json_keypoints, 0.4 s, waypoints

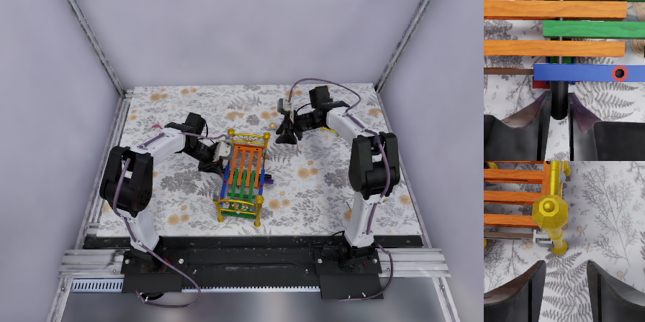R 411 -104 123, 8 87 -48, 100 -10 -1, 36. L 305 103 66, -10 -70 -71, -99 14 0, 15. Camera -180 10 949, 51 2 -86, 0 -100 -2
{"right": {"points": [401.4, -208.7, 180.5, 383.2, -101.3, 122.8, 439.4, -106.8, 122.4]}, "left": {"points": [317.2, 187.2, 151.2, 288.3, 105.5, 66.4, 322.6, 100.6, 66.5]}}

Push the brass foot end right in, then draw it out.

{"right": {"points": [392.2, -209.5, 186.5, 398.9, -102.9, 130.6, 422.1, -106.8, 130.9]}, "left": {"points": [317.2, 187.0, 151.3, 295.5, 104.2, 66.6, 315.3, 101.4, 66.6]}}
